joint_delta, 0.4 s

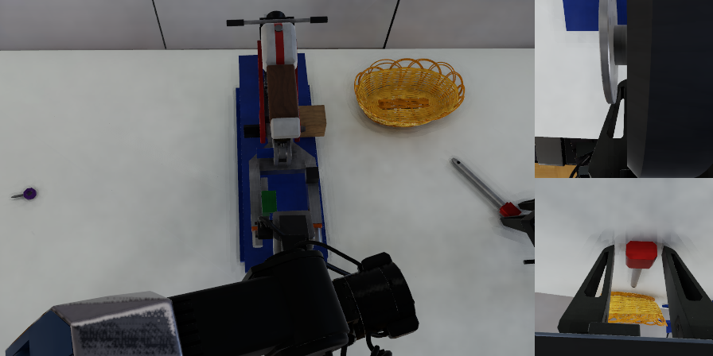R joints -16 107 -49 15 23 129, 320 -357 15, 38 29 -88, -61 79 0, 38. L joints -72 125 -108 68 21 -75, 174 -15 79, 35 2 -94, 7 -100 0, 22. Camera 37 12 684, 45 1 -89, 2 -100 0

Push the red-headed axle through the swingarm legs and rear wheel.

R500500500500500500477 L498500501500502500478
